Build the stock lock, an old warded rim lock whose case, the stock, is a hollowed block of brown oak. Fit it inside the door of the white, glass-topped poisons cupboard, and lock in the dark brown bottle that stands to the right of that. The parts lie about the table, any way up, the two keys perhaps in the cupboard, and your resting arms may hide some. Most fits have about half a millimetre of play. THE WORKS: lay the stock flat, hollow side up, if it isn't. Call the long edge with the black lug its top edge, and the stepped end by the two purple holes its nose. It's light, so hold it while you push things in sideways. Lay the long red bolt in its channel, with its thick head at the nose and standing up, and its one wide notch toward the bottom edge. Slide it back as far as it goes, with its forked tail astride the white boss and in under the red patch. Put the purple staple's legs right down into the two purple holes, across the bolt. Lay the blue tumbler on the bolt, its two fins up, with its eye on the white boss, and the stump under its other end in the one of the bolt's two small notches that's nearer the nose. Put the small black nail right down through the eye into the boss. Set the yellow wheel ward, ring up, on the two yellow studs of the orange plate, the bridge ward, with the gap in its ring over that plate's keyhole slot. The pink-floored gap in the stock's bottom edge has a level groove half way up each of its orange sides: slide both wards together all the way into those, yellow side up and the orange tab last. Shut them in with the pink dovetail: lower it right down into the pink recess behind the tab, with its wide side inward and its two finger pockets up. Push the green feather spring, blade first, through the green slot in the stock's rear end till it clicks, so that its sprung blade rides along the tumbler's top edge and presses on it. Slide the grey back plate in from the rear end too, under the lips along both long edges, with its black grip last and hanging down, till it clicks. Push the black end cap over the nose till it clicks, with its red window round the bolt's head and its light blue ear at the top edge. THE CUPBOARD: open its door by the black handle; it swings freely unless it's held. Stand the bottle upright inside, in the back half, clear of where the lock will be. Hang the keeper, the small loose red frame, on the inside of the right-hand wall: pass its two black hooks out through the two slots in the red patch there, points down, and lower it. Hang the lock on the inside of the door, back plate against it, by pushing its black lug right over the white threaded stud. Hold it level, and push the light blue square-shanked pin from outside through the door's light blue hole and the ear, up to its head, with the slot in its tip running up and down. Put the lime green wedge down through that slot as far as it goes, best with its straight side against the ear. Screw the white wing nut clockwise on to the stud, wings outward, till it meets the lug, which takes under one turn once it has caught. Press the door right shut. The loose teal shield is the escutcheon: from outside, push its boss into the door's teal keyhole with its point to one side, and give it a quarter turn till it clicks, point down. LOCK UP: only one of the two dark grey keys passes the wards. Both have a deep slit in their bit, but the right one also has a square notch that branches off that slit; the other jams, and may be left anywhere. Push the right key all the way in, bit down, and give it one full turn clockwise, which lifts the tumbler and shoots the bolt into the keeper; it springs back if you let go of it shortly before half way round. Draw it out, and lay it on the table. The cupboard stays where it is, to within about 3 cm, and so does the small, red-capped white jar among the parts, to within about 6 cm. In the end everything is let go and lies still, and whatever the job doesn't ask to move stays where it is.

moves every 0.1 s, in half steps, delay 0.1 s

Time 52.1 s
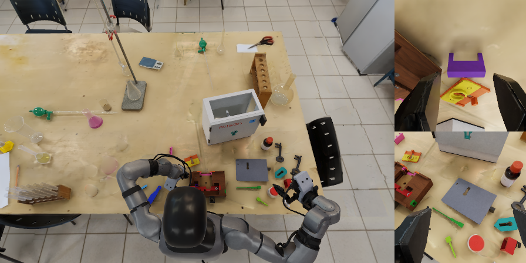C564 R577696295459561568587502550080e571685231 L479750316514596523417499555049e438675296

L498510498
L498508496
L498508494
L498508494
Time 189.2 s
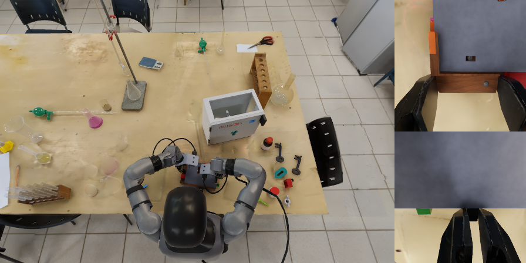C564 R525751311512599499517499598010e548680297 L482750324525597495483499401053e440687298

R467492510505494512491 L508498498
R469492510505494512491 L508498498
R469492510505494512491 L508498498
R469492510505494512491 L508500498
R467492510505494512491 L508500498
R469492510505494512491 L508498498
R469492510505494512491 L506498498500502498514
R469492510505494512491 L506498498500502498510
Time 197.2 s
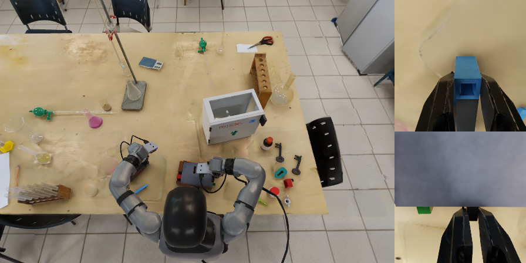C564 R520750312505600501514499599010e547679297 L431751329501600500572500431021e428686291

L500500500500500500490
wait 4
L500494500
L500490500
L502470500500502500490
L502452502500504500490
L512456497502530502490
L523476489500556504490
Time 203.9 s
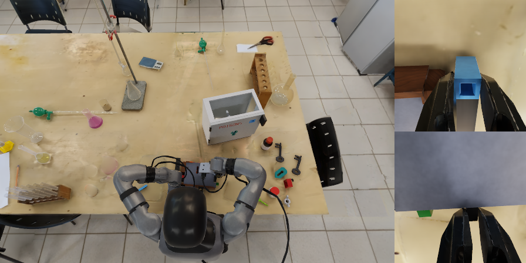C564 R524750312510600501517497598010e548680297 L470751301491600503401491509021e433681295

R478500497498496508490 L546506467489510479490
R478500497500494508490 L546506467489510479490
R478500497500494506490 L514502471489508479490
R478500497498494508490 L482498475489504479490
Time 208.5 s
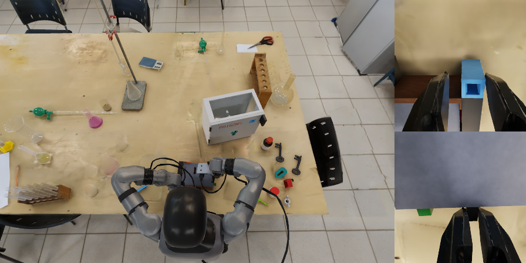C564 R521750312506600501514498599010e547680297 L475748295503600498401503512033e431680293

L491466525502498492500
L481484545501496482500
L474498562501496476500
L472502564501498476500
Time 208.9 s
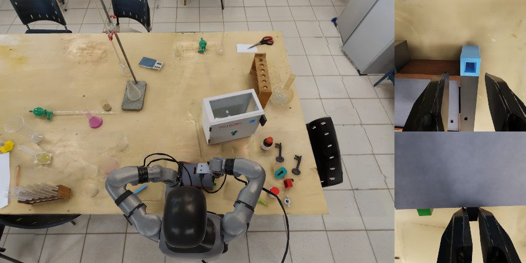C564 R521750312506600501514498599010e547680297 L474743298512599497401512511033e428677290

L472504564499498476500
L470502564501498476500
L470502564500498474500
L468502566501496476500
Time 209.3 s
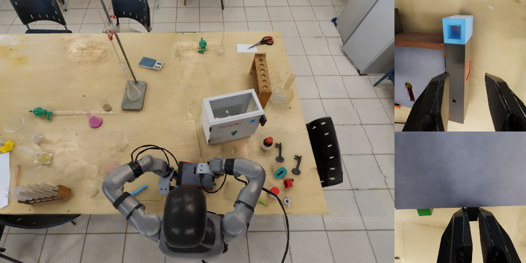C564 R521750312506600501514498599010e547680297 L470744308528596495405528511033e425679288

L477520547501496486500
L486536529504496496500
L495540516
L497534516506496502500
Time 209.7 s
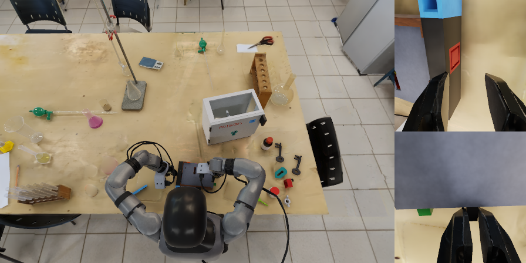C564 R521750312506600501514498599010e547680297 L468748313537593493408538510033e426682289

L495530514504496504500
R496502500 L495530510502496506500
R494502498 L492530508502496508500
R496502498 L496514498
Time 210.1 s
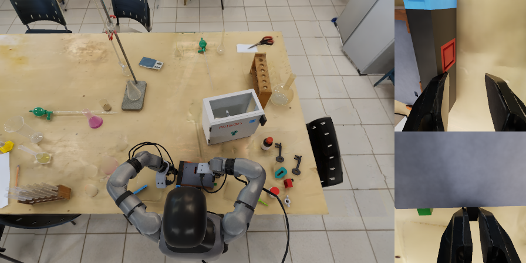C564 R521750312506600501515498599010e547679297 L468752314537593495408537510033e427684290

L496498508
L498498508
L499498510
L498498508
L498498506
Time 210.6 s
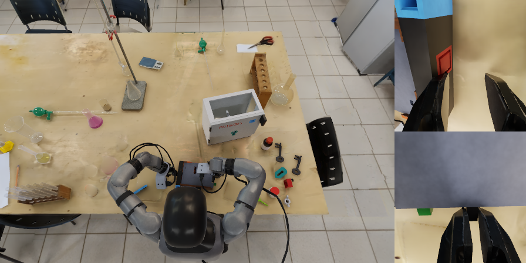C564 R521750312506600501515498599010e547679297 L468753314537593495408537510033e427685290

L498498504
L500498504
L500498504
L500498504
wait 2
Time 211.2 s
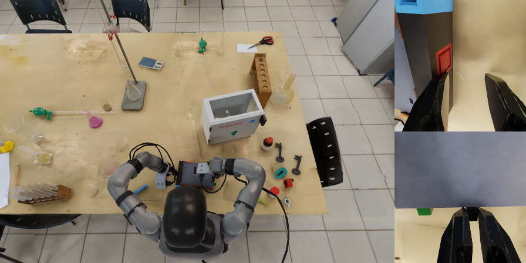C564 R521750312506600501514498599010e547680297 L468753314536593495407537509033e427685290

hold
L508498500
L514498499
R492498500500500502491 L524494497500502496500
R482498503500498506491 L532490494498504492500
R472496504501496510491 L540486492497504486500
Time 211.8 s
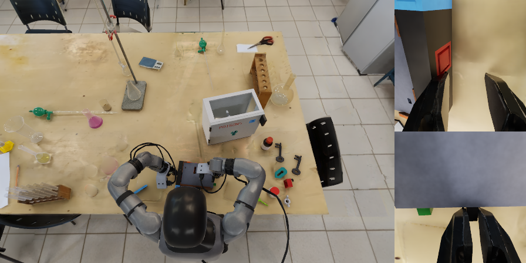C564 R521750312506600501514498599010e547680297 L468753315535594496407535509033e427685290

R462494504503492514491 L549482489497506482500
R452492507503490518491 L557480489497508478500
R444492509503490520491 L567476486494508474500
R444492509503490520491 L565476486494508474500
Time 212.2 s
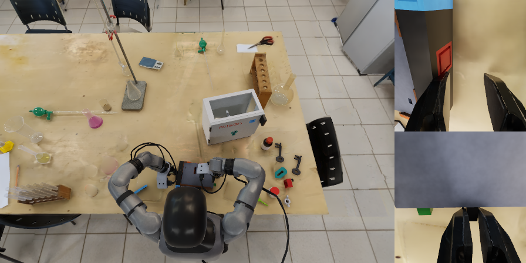C564 R521750311507600501514498599010e547680297 L468753315534594496407534509031e427685291

R444492509503490520491 L563476486494508474500
R458492507505492516491 L549482487497506480500
R470494506503494512491 L535486490497504484500
R480494503503496510491 L526488492497502488500
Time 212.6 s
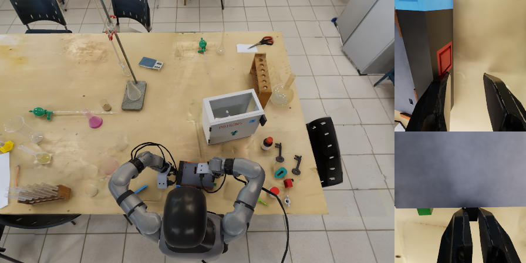C564 R521750312507600500515499599010e547680297 L468753315534594496406534510030e428685291

R490496505502498506491 L516492495498500492500
R494496502502500504491 L510496497498500494500
R500498502502502500491 L504496500500500496500
L504496500
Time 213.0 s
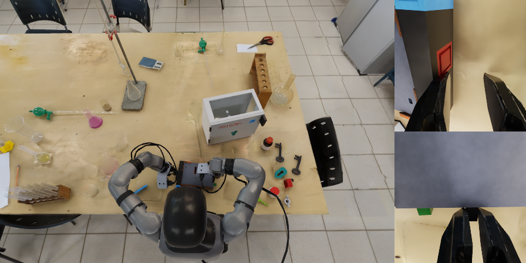C564 R521750311507600500515499599010e547680297 L468753315534594496407535509031e428685291

R498496504 L506496498
R498496504 L506496498
R498498504 L506496498
R498498504 L506496498
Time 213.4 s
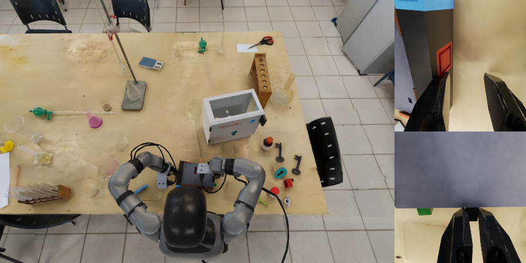C564 R521750311507600500515499599010e547680297 L468753315535594496407535509032e427685291

R498496504 L506496498
R498498504 L506496498
R498498504 L506496500
R498498504 L506498500
R496498502 L506498500
R496498502 L506498500
R496498502 L504498500
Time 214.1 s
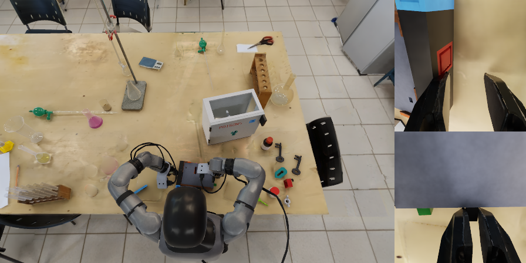C564 R521750311507600500515499599010e547680297 L468753315535593496407536509032e427685291

R496498502500498502514
R496498502500498502510
R498500500500498502507
R506506494
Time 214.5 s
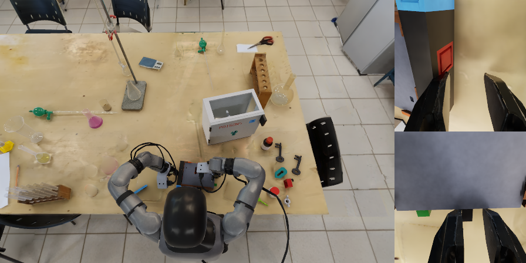C564 R520749313506600502514497599019e547679297 L469753315536593496407536509032e427685291

R506504494
R506504494
R506504494
R504504494
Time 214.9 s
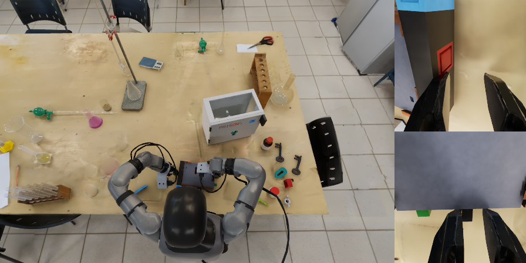C564 R520749312505600502514497599019e547679297 L469753315536593496407536509032e427685291

R504504496
R504502498
R504502498
hold
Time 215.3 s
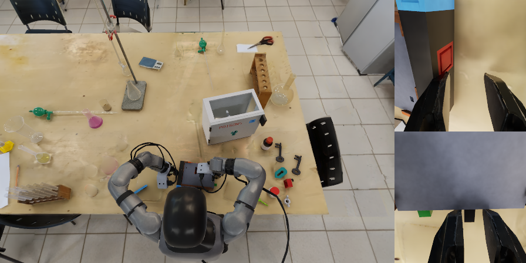C564 R520750312505600502514498599019e547679297 L469753315536593496407536509032e427685291

hold
hold
R500494500500500498520 L500500504500504500500
R500488500500500498520 L499498510500510498500
R496466500500500500512 L495476510500508498500
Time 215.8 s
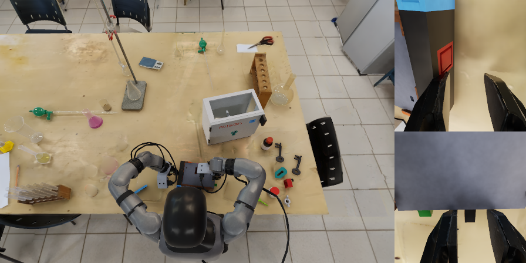C564 R521750312506600501515498599032e547679297 L470753315537593495408537510032e428684291

R488446503 L490456505
R480446497500482502500 L472448500500488502500
R473458488500464502500 L452454497498474506500
R463474478500442502500 L422464495496454508500
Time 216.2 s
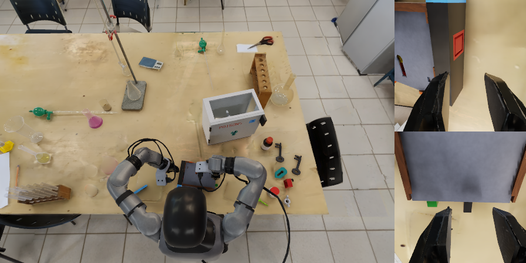C564 R518742311505600501508498600039e546674296 L469744317540592496409540511033e427681289

R461484476500432502500 L403468492495438510500
R458492474498426502500 L393472490495430510500
R456496473498424504500 L395472488495428510500
R456500473498422504500 L397474486493428510500
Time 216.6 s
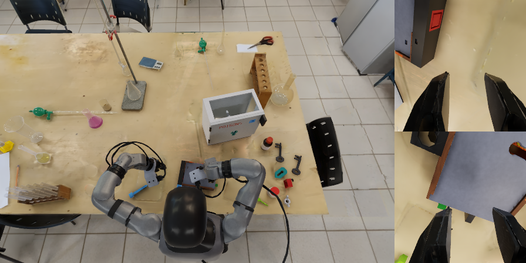C564 R511739307502600501468499595039e544669296 L454736317536593510410537477033e418676277

R456500473498422504500 L395472486493428510500
R456500473496422504500 L397472484491428511500
R458498472496422504500 L395472482491426511500
R460500472496424504500 L397470480491426511500
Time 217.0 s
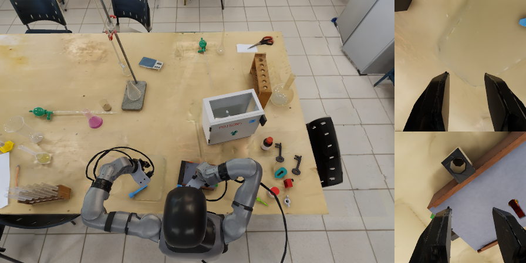C564 R503739301498600499428500570039e540667297 L437729316525594523427534441033e413675264

R460502472498424504500 L397468482493426510500
R460508472496424504500 L405470482492432508500
R463512476496424504500 L413474481492438508500
R475520485498446502500 L443488483492460506500
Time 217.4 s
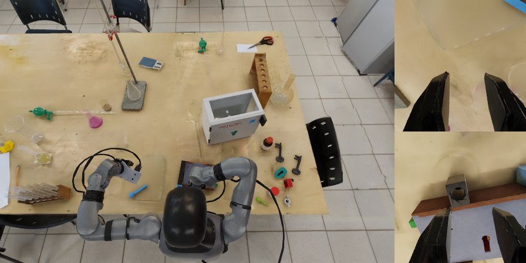C564 R495740295497600494404499529039e536667298 L421722315510595529456531416033e412676255

R486526493500468500500 L465498488494480504500
R496520500502488500500 L481506489494492504500
R496512504 L485508489494496504500
R498504506 L487508489494496504500
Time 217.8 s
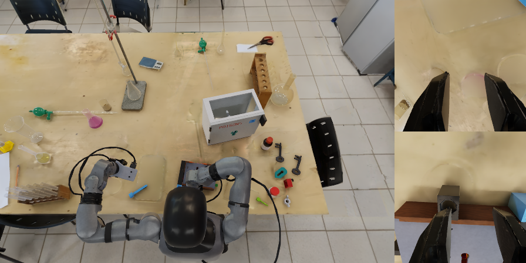C564 R493743293498600492400499509039e532670299 L417720314506595530466530411033e412677254

R498502506 L487508489494496504500
R498502506 L487508491494498504500
R500502506 L492506492
R500502502 L494506494
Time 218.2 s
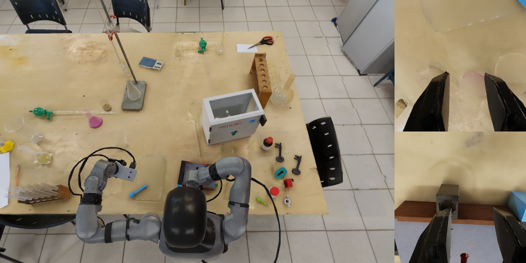C564 R493744293498600493400498509039e532670300 L416720314505596529467529410033e412677253

L498504496
L498504498
hold
hold
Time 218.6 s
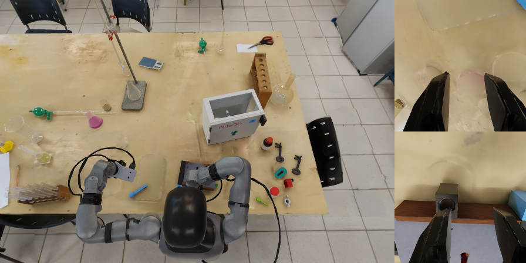C564 R493744294498600493400498510039e532670300 L416721313504596528467527410033e412677253

hold
hold
R512504497502500498500
R522508497506502498500
R530510494508504498500
